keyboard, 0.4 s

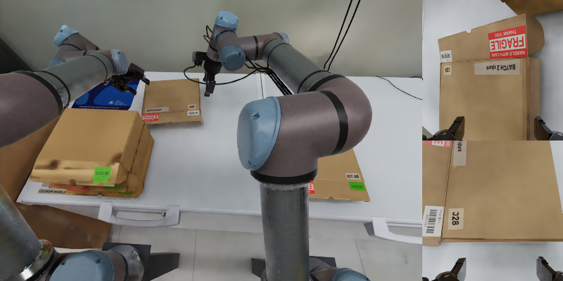R -37 646 647, -27 96 -2, -7 0 100, 88. L -316 618 626, 58 81 4, -81 59 -5, 88. Camera 750, -2 87 50, 100 2 0

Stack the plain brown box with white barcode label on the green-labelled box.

R> a2 f32 L> d2 f39
